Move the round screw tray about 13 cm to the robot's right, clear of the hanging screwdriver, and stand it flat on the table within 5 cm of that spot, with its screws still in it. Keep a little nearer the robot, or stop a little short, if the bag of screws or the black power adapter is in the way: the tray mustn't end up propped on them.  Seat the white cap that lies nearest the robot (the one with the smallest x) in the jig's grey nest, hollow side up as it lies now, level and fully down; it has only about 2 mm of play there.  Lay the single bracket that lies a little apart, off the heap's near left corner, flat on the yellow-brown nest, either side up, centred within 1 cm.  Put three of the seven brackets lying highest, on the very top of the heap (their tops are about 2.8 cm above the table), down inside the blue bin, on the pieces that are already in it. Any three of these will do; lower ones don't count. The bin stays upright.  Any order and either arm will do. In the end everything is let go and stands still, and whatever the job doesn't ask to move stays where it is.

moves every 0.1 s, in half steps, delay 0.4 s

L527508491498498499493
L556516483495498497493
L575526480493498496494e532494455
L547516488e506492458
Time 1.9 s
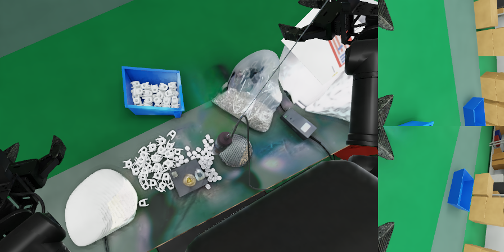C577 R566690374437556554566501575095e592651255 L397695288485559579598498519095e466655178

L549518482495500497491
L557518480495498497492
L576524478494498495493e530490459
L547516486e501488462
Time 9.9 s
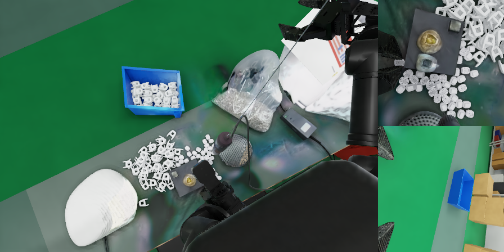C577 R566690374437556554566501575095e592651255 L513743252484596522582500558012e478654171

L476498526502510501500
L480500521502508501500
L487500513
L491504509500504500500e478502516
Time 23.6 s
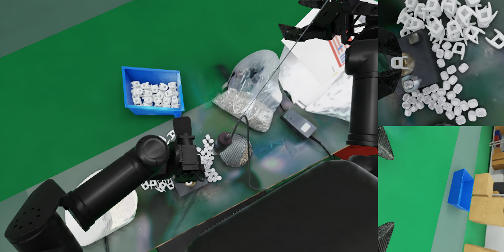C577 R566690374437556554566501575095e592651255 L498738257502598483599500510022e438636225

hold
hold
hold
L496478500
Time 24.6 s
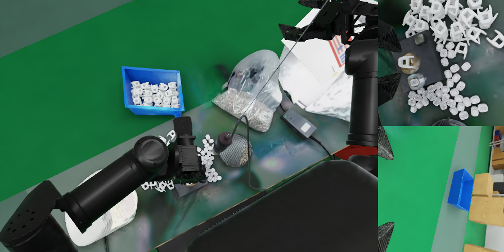C577 R566690374437556554566501575095e592651255 L497734257502599485600500510036e435635223

L433500509521502502500
L438500507521502502500
L441500506520502501500
L446500500515502501500
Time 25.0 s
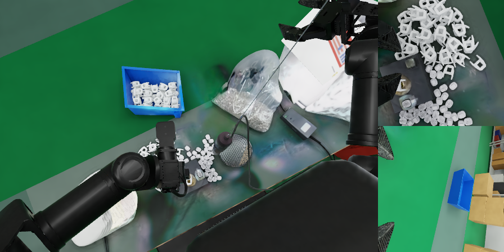C577 R566690374437556554566501575095e592651255 L484733260501600502600499508036e425631214

L457500501513502502500
L479500498506500501500
L483506498506500501500
L481508502509502500500
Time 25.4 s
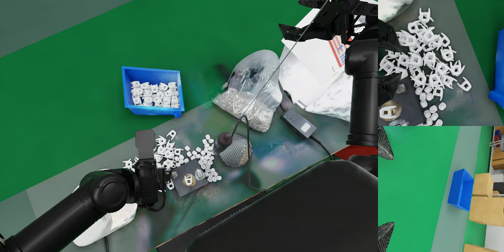C577 R566690374437556554566501575095e592651255 L472733263500598517600499506036e417626205

L478510495509500500500
L483508498507500499500
L487508495506500501500
L485508499506500501500
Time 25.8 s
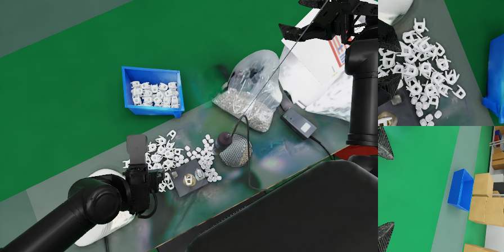C577 R566690374437556554566501575095e592651255 L467733264499597524600499505036e414624201

L487508495504502500500
L485506499504500502500
L489504499
L495502497
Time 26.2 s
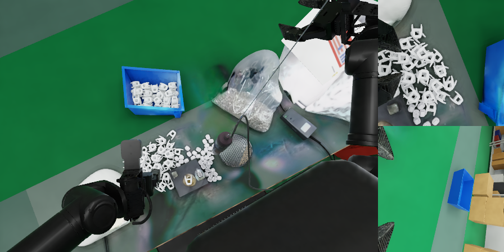C577 R566690374437556554566501575095e592651255 L464735264499595530600499504036e413624198

L495502497
L495500497
L496500498
hold
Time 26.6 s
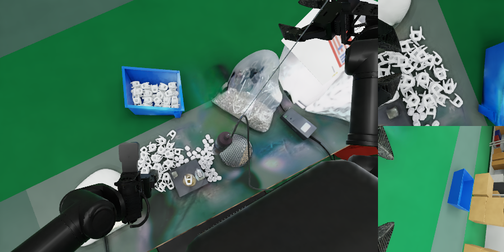C577 R566690374437556554566501575095e592651255 L462736264499595532600500504036e413623196

hold
hold
L498510499502502501500
L498516499
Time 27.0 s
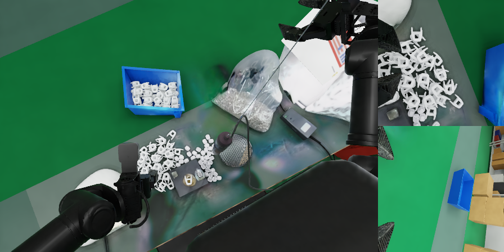C577 R566690374437556554566501575095e592651255 L462736264499595532600500504036e413623196

L498520495
L503516499501502498500
L503516499
L503510499
L504510500
L505510503
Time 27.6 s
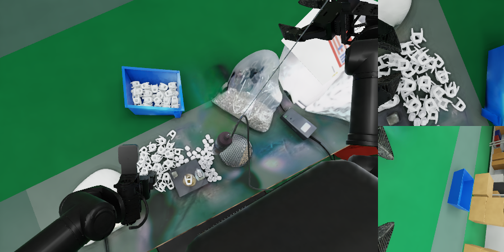C577 R566690374437556554566501575095e592651255 L461739263499594533600500503036e413624196

L504508502
L504502502
L504500502500502500480
L504500502500502500480
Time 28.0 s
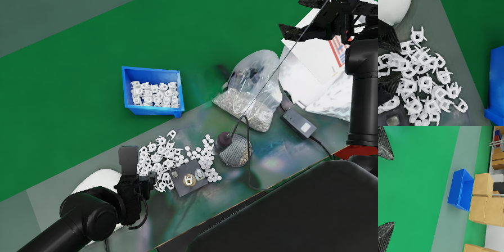C577 R566690374437556554566501575095e592651255 L461741263499594533600500503036e414625196

L504500502500500500484
L503500504500500500493
L503500504500500500495
L502500501500500500495
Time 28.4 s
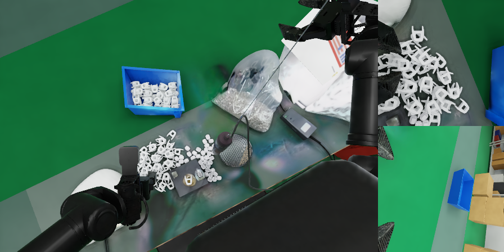C577 R566690374437556554566501575095e592651255 L461742263499594533600500502027e414625196

L500500500500500500495
L500500500500500500505
hold
hold
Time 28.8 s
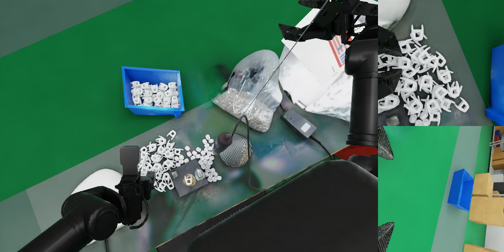C577 R566690374437556554566501575095e592651255 L461742263499594533600500502022e414625196

hold
L500466509
L503432517
L504436549
L508460569
L510472577
L504482549
L503484551
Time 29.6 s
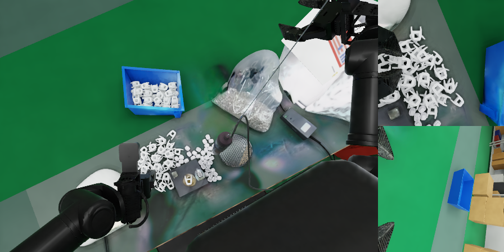C577 R566690374437556554566501575095e592651255 L462734265499595532600500502022e413623197

L507486557
L511476580e524512546
L506484555e519510530
L507486553
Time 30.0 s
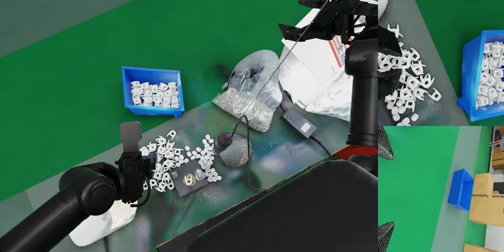C577 R566690374437556554566501575095e592651255 L464730276500595532600500502022e414623205

L509486558
L512476578
L506482555
L505488552
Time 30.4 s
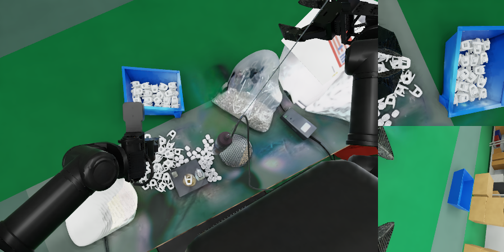C577 R566690374437556554566501575095e592651255 L466727288500595533600500502022e418624212

L507490562
L512484578
L506488555
L507492553e534502535
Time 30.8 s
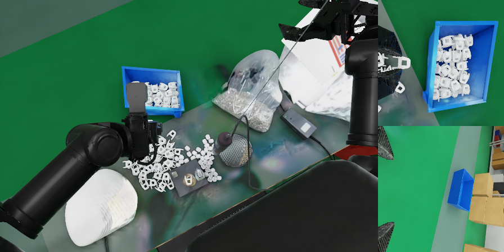C577 R566690374437556554566501575095e592651255 L468724299499595533600500502022e422624221

L509498563e546502546
L516498575
L507498553
L503506551
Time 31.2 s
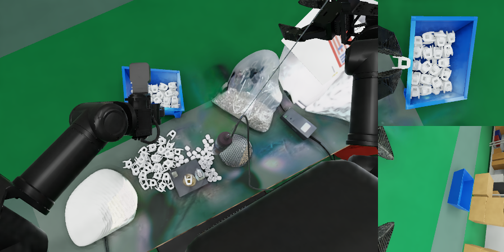C577 R566690374437556554566501575095e592651255 L470722311499594533600500502022e428623230

L505520556
L510520559
L503510538
L496520516
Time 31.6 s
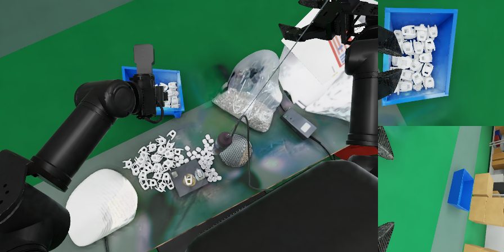C577 R566690374437556554566501575095e592651255 L472722323500594533600499502022e437622239

L494532504
L498534499
L501530498
L501524498
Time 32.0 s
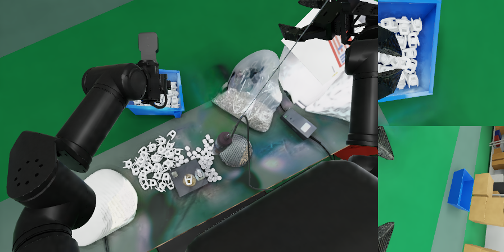C577 R566690374437556554566501575095e592651255 L474725332500594533600499502022e448621247

L501520498
L501518498
L501514498
L501514498
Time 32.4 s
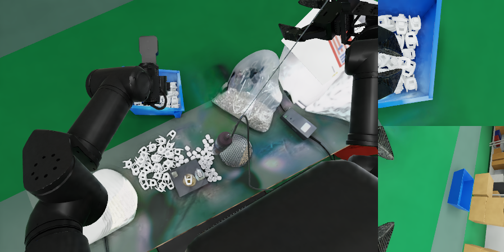C577 R566690374437556554566501575095e592651255 L473731333500594533600500502022e452622248

L500516500
L501512498
L499506497
hold
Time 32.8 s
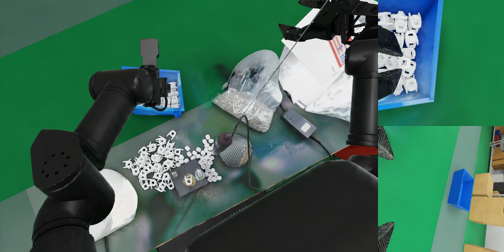C577 R566690374437556554566501575095e592651255 L473734333499594533600500502022e455622249

hold
hold
L500502500500500500515
L500500500500500500516
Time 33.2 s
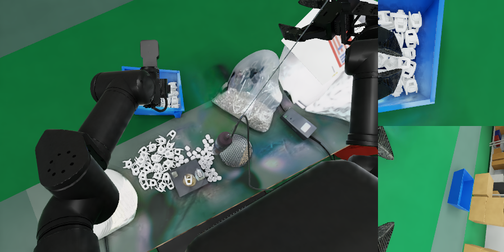C577 R566690374437556554566501575095e592651255 L473735333499594533600500502022e457623249

L500500500500500500512
L500500500500500500505
hold
hold
hold
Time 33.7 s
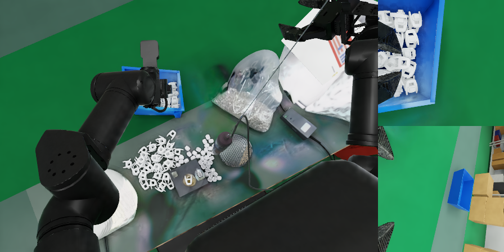C577 R566690374437556554566501575095e592651255 L473736333499594533600500502033e456623249

L501468498
L501436498
L495430479501504498500
L494442454503506499500
L496472433501508498500
L500492424499508497500
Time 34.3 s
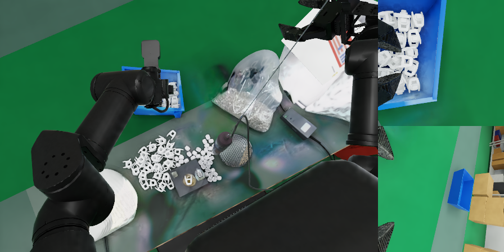C577 R566690374437556554566501575095e592651255 L474732331499595532600500502036e453623247

L498502425498506499500
L496504428500506500500e461522440
L499506428500506500500e464524439
L499510426498504499500
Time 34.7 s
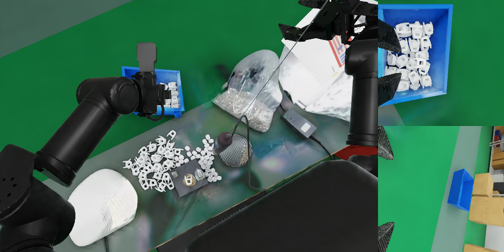C577 R566690374437556554566501575095e592651255 L473723322501594533600500498036e437622239

L499512428498504499500
L495514430500504500500
L495518430500504500500
L497518427500504500500
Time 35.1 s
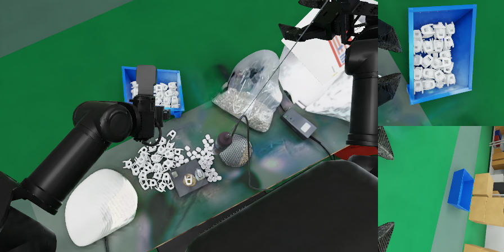C577 R566690374437556554566501575095e592651255 L473724308502594533600500494036e429626228

L496518424498504499500
L497518427498504499500
L495518430e484508443
L497516431500504500500e488508444
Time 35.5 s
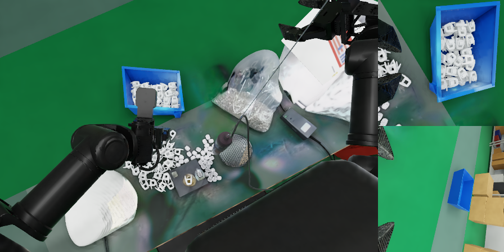C577 R566690374437556554566501575095e592651255 L472726294503594533600500491036e423628217

L498516438
L498510454498502499500
L497514465
L497514474500502500500
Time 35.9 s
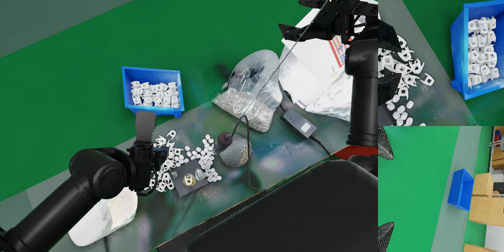C577 R566690374437556554566501575095e592651255 L472729282504594533599500488036e419628208

L497514476
L498512481
L497510483500502500500
L497510483
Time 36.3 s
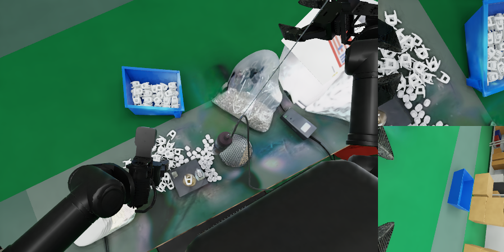C577 R566690374437556554566501575095e592651255 L471732273505594533599500486036e418628201

L495510484
L498510486
L496506489
L496504494
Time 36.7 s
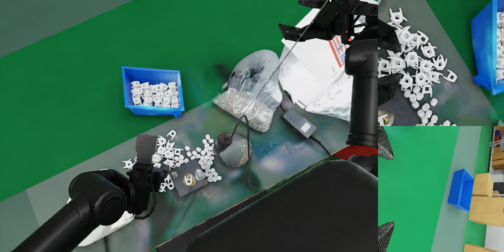C577 R566690374437556554566501575095e592651255 L471734269505594533599500485036e417629199

L496500498
hold
hold
hold
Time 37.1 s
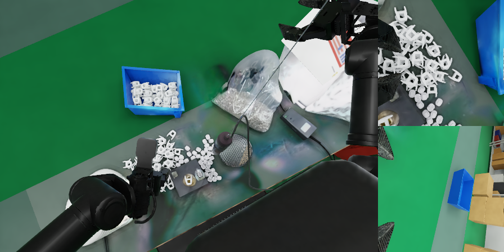C577 R566690374437556554566501575095e592651255 L471736267505594533599500485036e417629198

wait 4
L498510499500504500500
L498518499500506500500
L498518499497506501500
L502514501500506500500
L501512503500506500500
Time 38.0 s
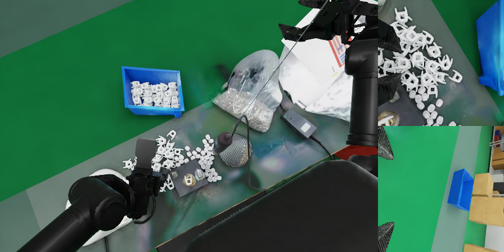C577 R566690374437556554566501575095e592651255 L471736267505594533599500484036e417629197

L500510500
L500510504
L502510505
L503506504
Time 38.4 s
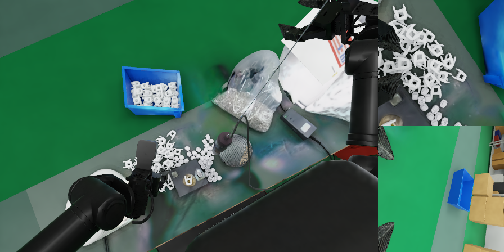C577 R566690374437556554566501575095e592651255 L471739266507595532598500480036e418629198

L504502502
L504500502500502500480
L504500502500502500480
L504500502500500500484
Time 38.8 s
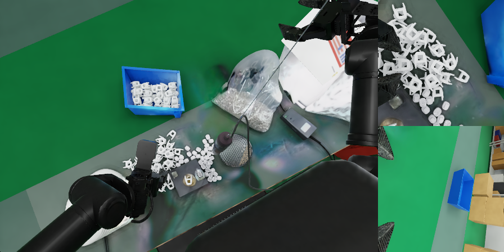C577 R566690374437556554566501575095e592651255 L470741266507595531598500480036e418630199

L499500502500500500494
L499500502500500500495
L499500502500500500495
L499500502500500500495
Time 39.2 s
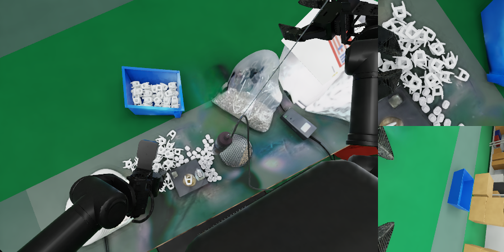C577 R566690374437556554566501575095e592651255 L471742266507595531598500479022e418630199

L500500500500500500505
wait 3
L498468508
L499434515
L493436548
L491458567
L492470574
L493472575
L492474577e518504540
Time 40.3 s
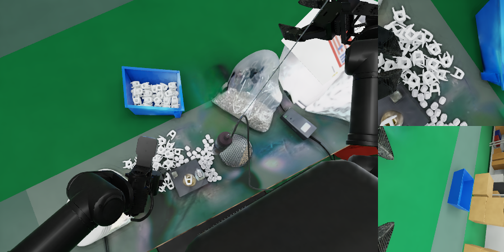C577 R566690374437556554566501575095e592651255 L471735268507595530598499479022e417628200

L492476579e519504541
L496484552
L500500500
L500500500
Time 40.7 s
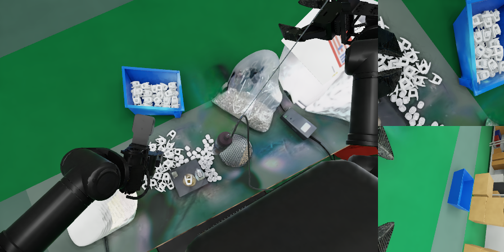C577 R566690374437556554566501575095e592651255 L469729281507595531598500479018e418627208

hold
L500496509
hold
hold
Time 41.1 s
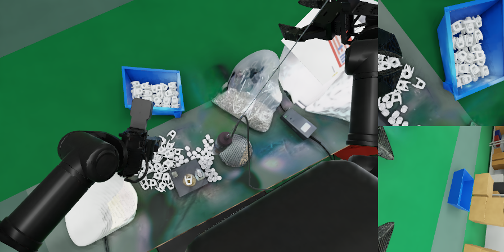C577 R566690374437556554566501575095e592651255 L469726289507595532598500479017e420627212

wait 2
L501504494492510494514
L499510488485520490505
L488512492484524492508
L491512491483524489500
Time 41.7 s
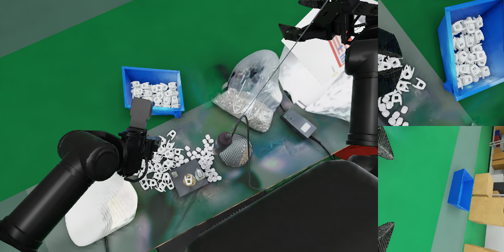C577 R566690374437556554566501575095e592651255 L468727289507595531598500479017e420627213

L489514490482524491507
L488516489482524491505
L492518489484522492505
L488518489486518493500
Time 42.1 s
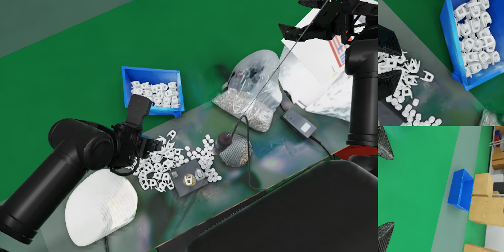C577 R566690374437556554566501575095e592651255 L470729287519596519593489466025e420624218

L491516491489516495500
L492514494491514495500
L496512494491512495500
L494514495491512495500
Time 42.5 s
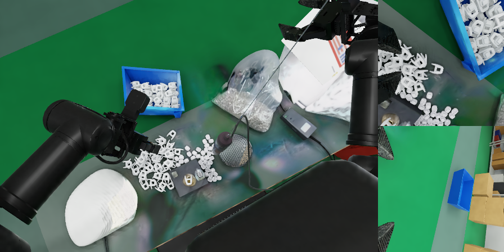C577 R566690374437556554566501575095e592651255 L469732284529596503585476453031e422620226

L494514495491512495500
L493510496496506498500
L496504500
hold
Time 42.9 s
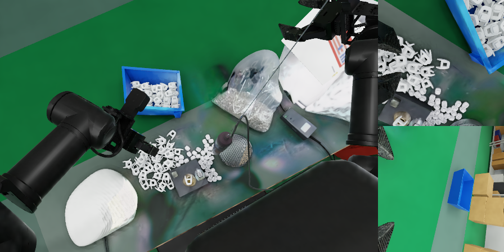C577 R566690374437556554566501575095e592651255 L469734282533594493579468447032e425619232

L496502498
L496502498
L496502498
hold
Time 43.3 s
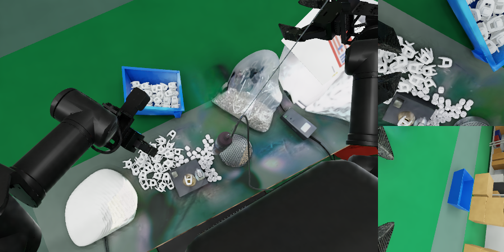C577 R566690374437556554566501575095e592651255 L468735282535593489576465445032e427618234

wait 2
L502510496
L503518495
L504522493
L507518495
L507516495
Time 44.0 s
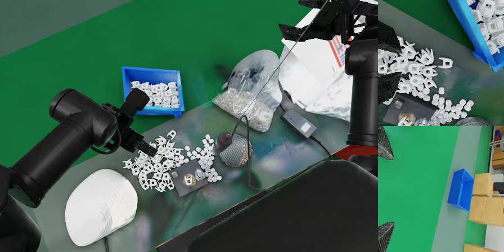C577 R566690374437556554566501575095e592651255 L468736281535593490576466445032e427619234

L506512496
L508512497
L508512497
L506508496
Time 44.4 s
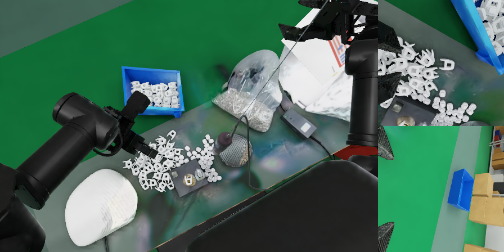C577 R566690374437556554566501575095e592651255 L468739281534593490576466445032e428620233

L505504498
L504500500499502502483
L504500500499502502483
L502500501500502500487
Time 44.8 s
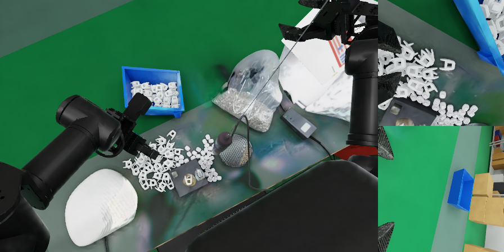C577 R566690374437556554566501575095e592651255 L469741280534593490576466445032e430621234

L501500503500500500494
L499500502500500500494
L500500500500500500494
L500500500500500500504
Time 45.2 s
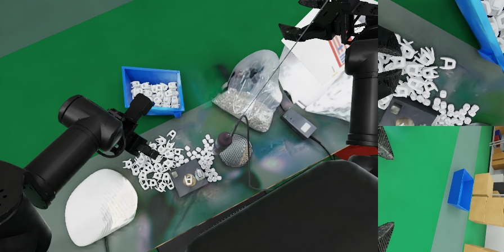C577 R566690374437556554566501575095e592651255 L469742280534593489576466444022e430622234

hold
L500500500
hold
L501466507504498502500
L500434513507496504500
L496432543512492504500
L493450562512488506500
L495462563512488506500
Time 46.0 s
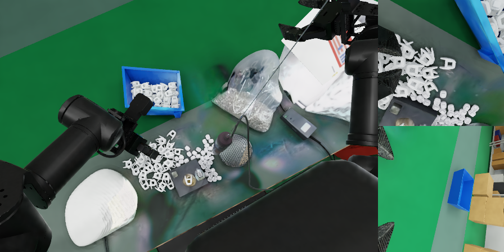C577 R566690374437556554566501575095e592651255 L469741280534594489576466445022e430621234

L497466563515490505500
L498468566514490507500
L500468567514488507500e512508506
L502478544510494503500e510510503
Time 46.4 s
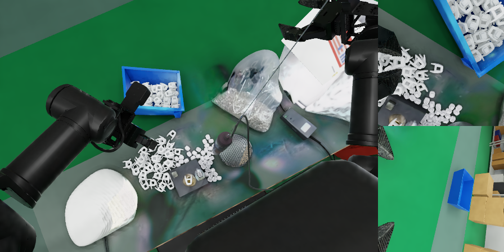C577 R566690374437556554566501575095e592651255 L468730288530596498581474448022e426617233

L504488540506494501500
L500492554509492505500
L500486572512490506500
L497490546507492504500
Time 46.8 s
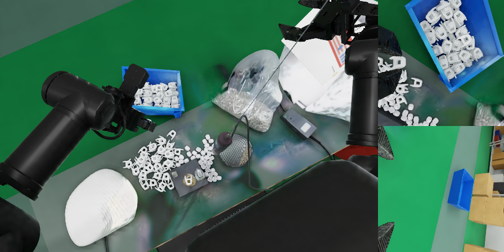C577 R566690374437556554566501575095e592651255 L467724301524597510586484451022e427617235

L498494548508494502500
L493500562509492505500
L498498575511490505500
L501496547507494504500
